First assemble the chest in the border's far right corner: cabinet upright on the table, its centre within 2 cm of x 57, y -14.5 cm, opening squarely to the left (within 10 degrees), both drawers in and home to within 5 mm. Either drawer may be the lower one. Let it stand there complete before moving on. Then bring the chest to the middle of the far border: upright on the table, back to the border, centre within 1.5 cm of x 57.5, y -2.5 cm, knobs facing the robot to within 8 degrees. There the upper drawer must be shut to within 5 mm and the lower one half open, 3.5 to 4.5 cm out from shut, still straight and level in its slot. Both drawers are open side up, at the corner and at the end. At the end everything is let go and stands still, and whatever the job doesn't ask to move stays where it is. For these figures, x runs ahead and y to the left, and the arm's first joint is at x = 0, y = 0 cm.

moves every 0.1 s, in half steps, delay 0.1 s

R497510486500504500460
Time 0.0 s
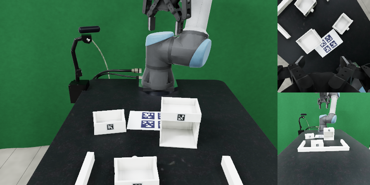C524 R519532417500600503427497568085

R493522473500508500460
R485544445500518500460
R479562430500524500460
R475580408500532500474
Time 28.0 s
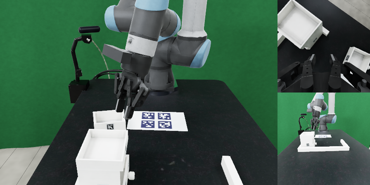C524 R490579390476595482437499578036

R453528635498416500500
R454528627500420498500
R470518585500446500500
R472518581500448500500
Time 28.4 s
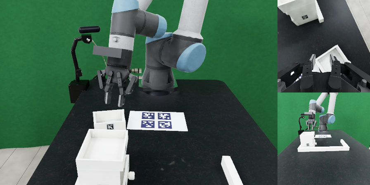C524 R481584414488595472407499537036

R485512552500466500500
R473518579500450498500
R485512550500468498500
R475516571498458500500
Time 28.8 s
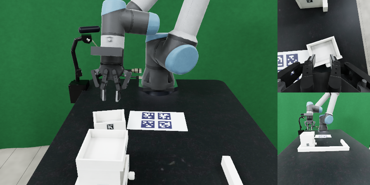C524 R477587427496595470401500511036

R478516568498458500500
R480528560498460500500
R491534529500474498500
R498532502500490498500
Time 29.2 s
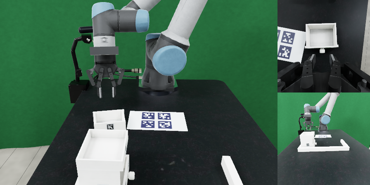C524 R472591438503595469401499486036

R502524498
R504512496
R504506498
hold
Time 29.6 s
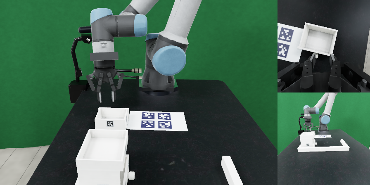C524 R472594438505595470401500483036

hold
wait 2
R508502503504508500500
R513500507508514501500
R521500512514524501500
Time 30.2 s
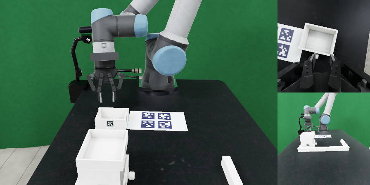C524 R473594438504596471401500486036

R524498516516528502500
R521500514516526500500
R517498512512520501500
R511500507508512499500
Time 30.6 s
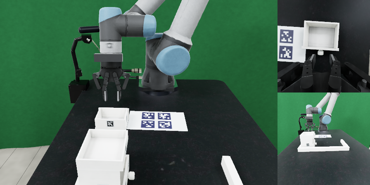C524 R477594441500598480400500502036

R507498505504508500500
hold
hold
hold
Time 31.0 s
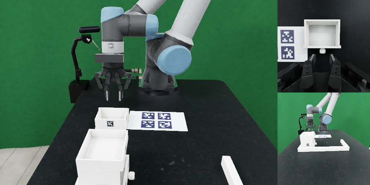C524 R478594442499598482400501506036

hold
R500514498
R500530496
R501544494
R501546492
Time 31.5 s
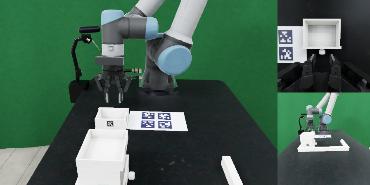C524 R478598441499598482400500506036

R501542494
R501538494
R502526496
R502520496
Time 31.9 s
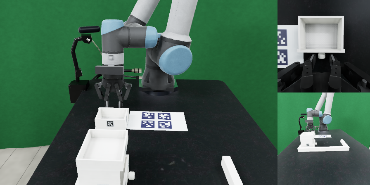C524 R478605440499598482400500506036

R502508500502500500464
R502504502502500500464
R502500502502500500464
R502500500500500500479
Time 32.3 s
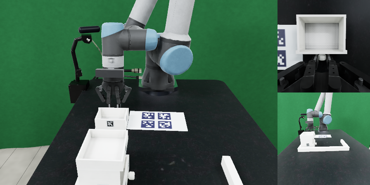C524 R478606440499599483400500506019

R502500500500500500482
R502500500500500500482
R500500500500500500482
hold
R502482498
R502464498
R520454474500516502490
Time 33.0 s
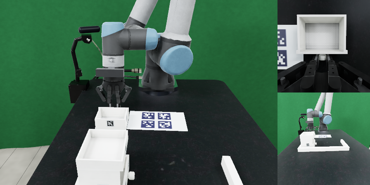C524 R478605439499599483400500506017

R535460450500530502490
R560466416500548500490
R571468399500556500490
R581468386500564500490
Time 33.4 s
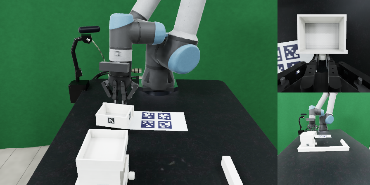C524 R486598429496599484404500527017

R583468386500566502490
R585468385498568500490
R585470383498566500490
R585470383500566500490
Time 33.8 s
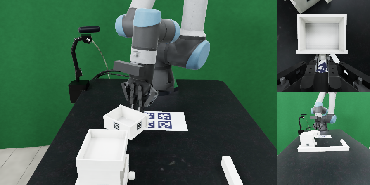C524 R502592409489599487423500564017

R585470383500566500490
R579472382500568500490
R573474379500568500490
R554480370500566500490
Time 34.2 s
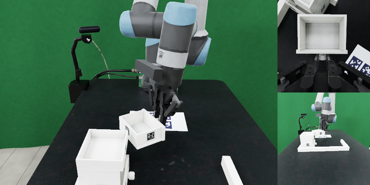C524 R517587387485599493457500590017

R541486365500564500490
R522492377500554500490
R516494394502546500490
R499500430500530500490
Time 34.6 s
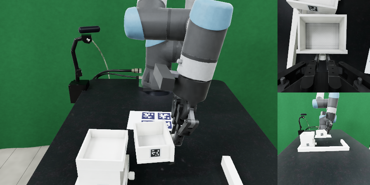C524 R524584364483599499494500600017

R487504453500520500490
R480508482500508502490
R481506492
R488504499
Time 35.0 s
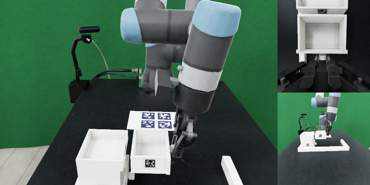C524 R522585356483599501506500600017

R494502501
hold
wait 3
R498516498
R498532500
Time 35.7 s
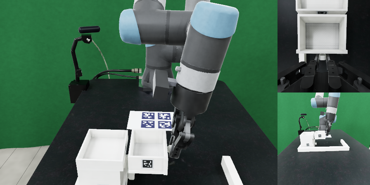C524 R521585356483598501506500600017

R496548500
R496550502
R490536501
R486518501
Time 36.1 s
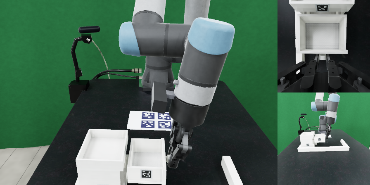C524 R520593356483598501506500600017

R482504502
R484504504
R490502503
R496502502
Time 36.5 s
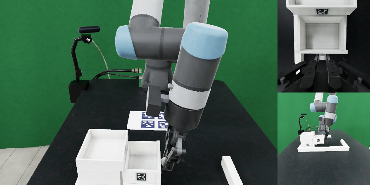C524 R518594356483598501506500600017

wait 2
R498500500
R496498500
R496498500
R496498500
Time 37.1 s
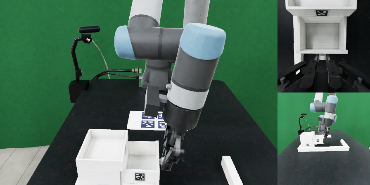C524 R517594356483598501506500600017

R494498501
R494498501
R494498501
R500500500
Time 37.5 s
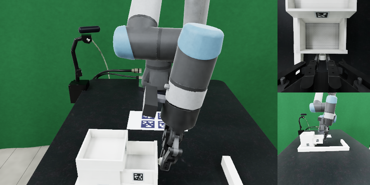C524 R516594357483598502506499600017

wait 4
R504498500
R508496501
R506496501
R504496500
hold
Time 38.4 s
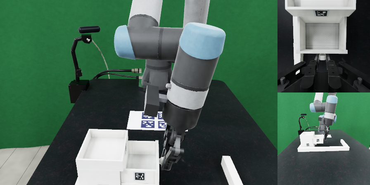C524 R517594357483598502506499600017

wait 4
R498498498
R496498498
R494498499
R494498501
R496498500
R494498501
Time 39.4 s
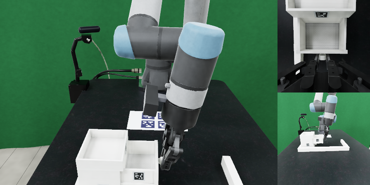C524 R516594357483598502506499600017

R494500501
R492500501
R500500500
hold
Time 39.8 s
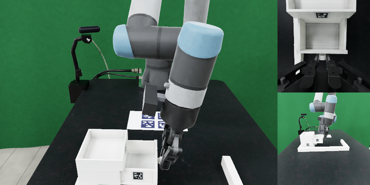C524 R516593357483598501506500600017

hold
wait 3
R504502500500498500490
R508504501500494498490
R508504501
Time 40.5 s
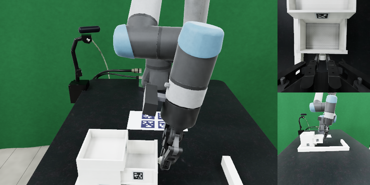C524 R516593357483598501505500600017

R504504502
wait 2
R500502500
R498502500
R496502500
R494502501
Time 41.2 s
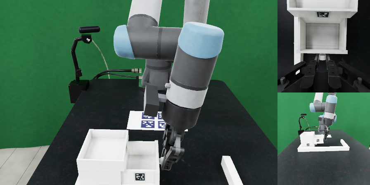C524 R517594357483599501503500600017

R494502503
R494502503
R496502502
R494500501
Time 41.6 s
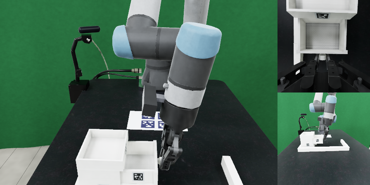C524 R516594357483599501503500600017

R500500500
hold
hold
hold
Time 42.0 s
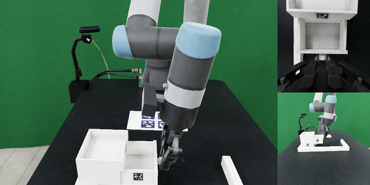C524 R516594357483599501503500600017

hold
R512500499
R524500498
R526482498
R520466498
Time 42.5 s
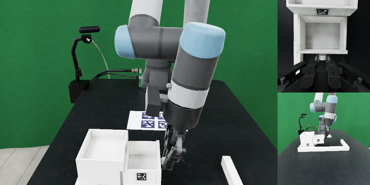C524 R518594357483599501503500600017

R512456497500502500490
R510458495
R506468495
R504476498
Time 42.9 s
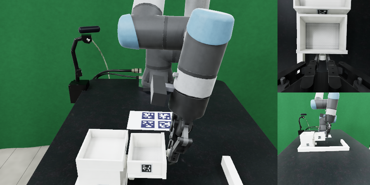C524 R520587356484599501504499600017

R502488498
R502492498
R502496498
R502496498
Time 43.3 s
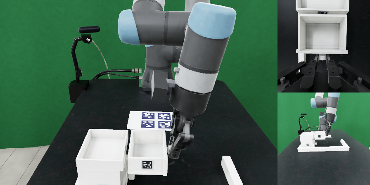C524 R521585356484599501504499600017

R502496498
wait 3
R498516500498502502490
R498530500
R498546502
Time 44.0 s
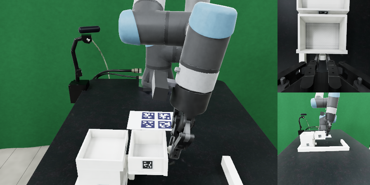C524 R521586356483599501505500600017

R496550502
R490538503
R484522504
R484508504
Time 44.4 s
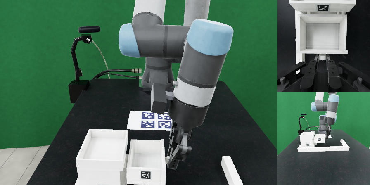C524 R520592356482598500505501600017

R484508506
R490508505
R494506505
R498506502
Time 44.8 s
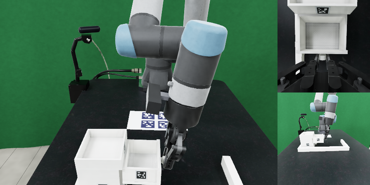C524 R518593356482598500505501600017

R498506502
R498506502
R498504502
R498504502
hold
R498502500
R498500500
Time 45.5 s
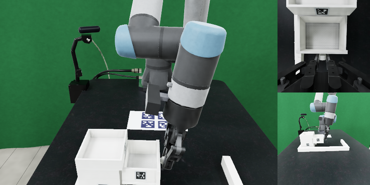C524 R517593357483598500505500600017

R496500500
R494500501
R494500501
R494500501
R494498501
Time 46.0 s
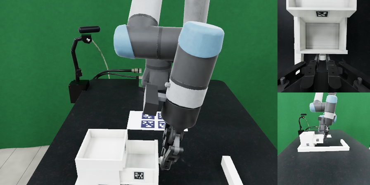C524 R516593357483598501505500600017

R494498501
R494500501
R496498500
R496498500
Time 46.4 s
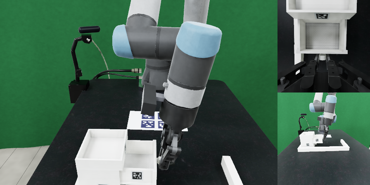C524 R515594357483598501505500600017

R496498500
hold
hold
hold
